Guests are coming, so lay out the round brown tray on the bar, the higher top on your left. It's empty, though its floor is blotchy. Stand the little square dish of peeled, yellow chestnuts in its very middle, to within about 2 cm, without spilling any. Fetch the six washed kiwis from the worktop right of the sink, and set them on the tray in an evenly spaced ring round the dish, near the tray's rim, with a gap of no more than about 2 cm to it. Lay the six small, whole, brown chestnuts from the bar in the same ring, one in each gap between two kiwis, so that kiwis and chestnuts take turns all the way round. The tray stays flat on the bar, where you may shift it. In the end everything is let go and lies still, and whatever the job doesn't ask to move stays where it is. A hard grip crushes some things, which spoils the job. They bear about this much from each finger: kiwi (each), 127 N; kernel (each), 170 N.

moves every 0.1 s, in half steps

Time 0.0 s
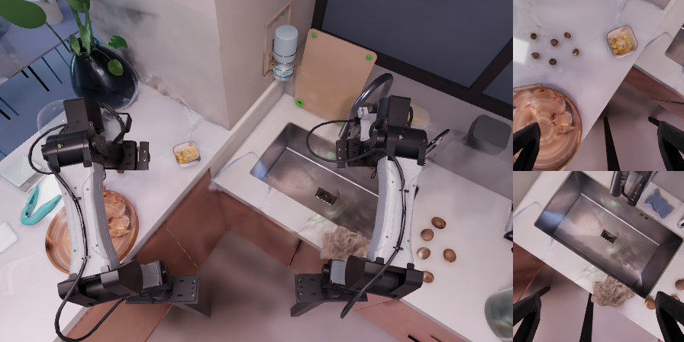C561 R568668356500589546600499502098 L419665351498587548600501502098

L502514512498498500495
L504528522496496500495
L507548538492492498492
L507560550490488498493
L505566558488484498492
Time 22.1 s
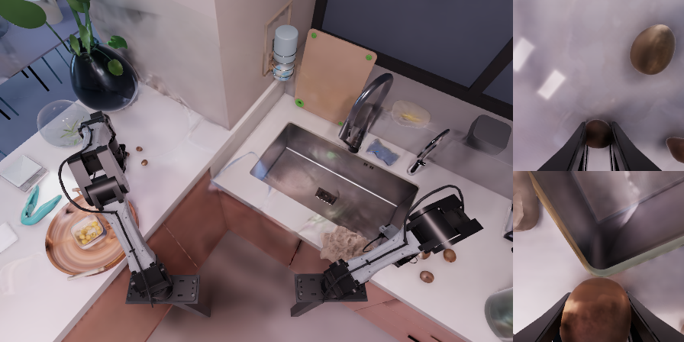C561 R627777316500600500586500550044 L377742384487599498484500599021

hold
hold
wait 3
R498486498 L502488498
R496474498 L504476498
R494452498 L508452498
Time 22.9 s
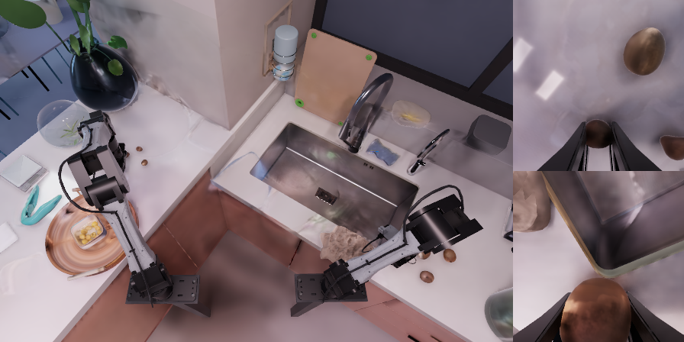C561 R625777315498600499586503551044 L376741384487599499484499599021

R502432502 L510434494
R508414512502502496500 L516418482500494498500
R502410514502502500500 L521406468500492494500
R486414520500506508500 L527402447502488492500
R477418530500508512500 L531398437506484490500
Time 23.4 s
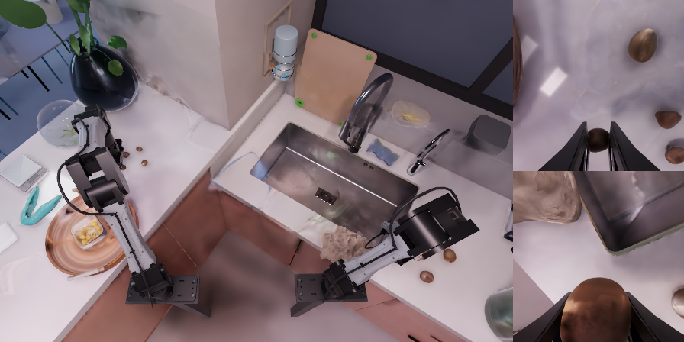C561 R622763315495600498586505550044 L378731381488599498482500598018

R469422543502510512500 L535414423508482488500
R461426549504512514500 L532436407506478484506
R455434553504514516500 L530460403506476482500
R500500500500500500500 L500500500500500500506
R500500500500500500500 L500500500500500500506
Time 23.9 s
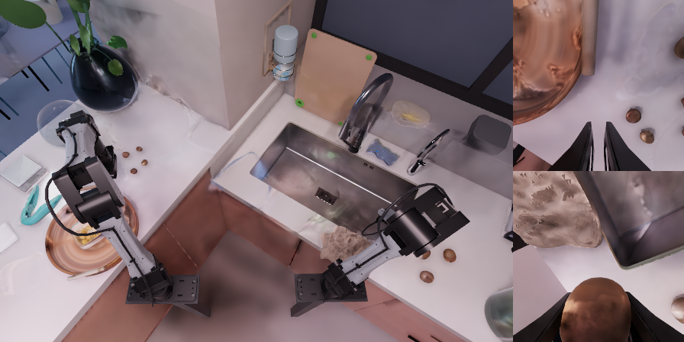C561 R614756321487599497586513549044 L380723370494600499474500596012

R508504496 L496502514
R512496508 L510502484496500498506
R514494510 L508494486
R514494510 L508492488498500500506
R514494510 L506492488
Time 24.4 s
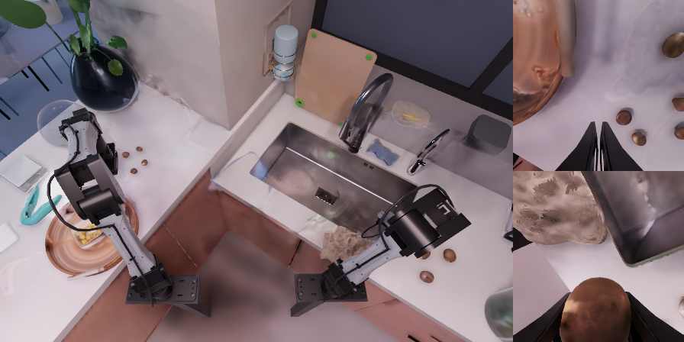C561 R614756319486599497587513548044 L380724371494600499475499597006

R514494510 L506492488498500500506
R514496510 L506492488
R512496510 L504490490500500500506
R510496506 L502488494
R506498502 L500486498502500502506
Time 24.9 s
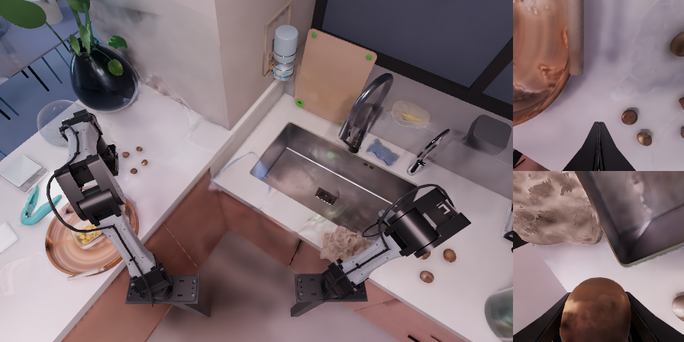C561 R615756320488599498586512549044 L381724370494600498475501597000

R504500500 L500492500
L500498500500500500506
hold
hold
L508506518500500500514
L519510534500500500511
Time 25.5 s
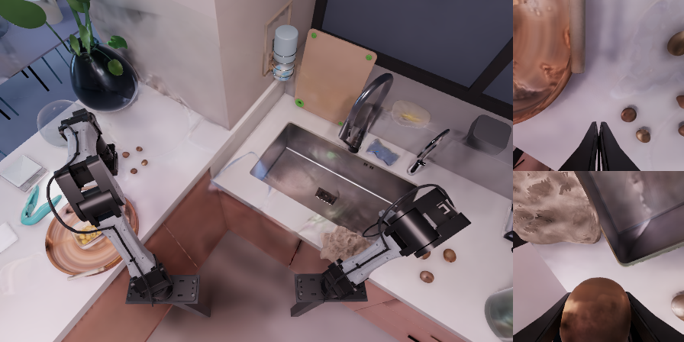C561 R616756320488599497587512549044 L381723370494600498475500597004

L527520556500500500522
L535532573500498500515
L533562567498496498526
L527576552496494498517
L515566536496494498509
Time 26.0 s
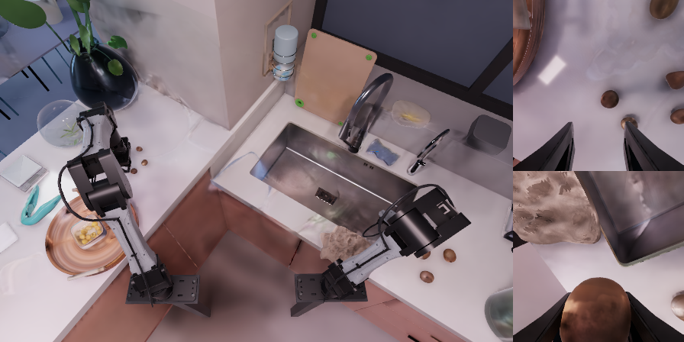C561 R616756320488599498587512549044 L388728380494600498477500597043

L503562528500494500505
L496556522502494500505
L494556518
L498556512
L498558506
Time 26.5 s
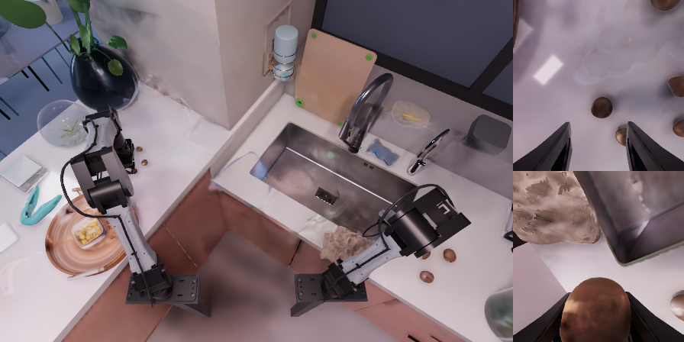C561 R616756320488599498587511549044 L388734382493600499476499597047

L498554506
L498552504
L498550504
L498550504
L500552504
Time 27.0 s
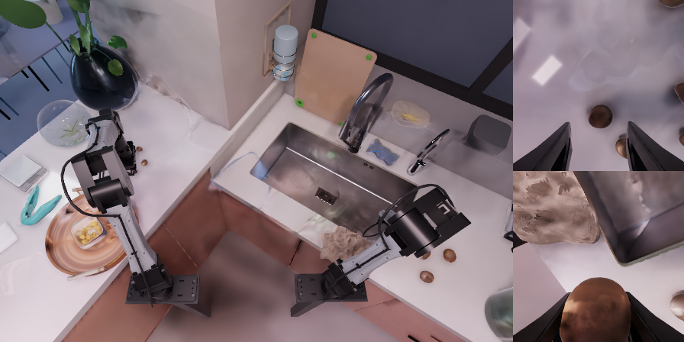C561 R616756320488599498587511549044 L388737383493600500476498597047

L500548502
L500542502
L500536502
L500534502496498498495
L500534502496498498495
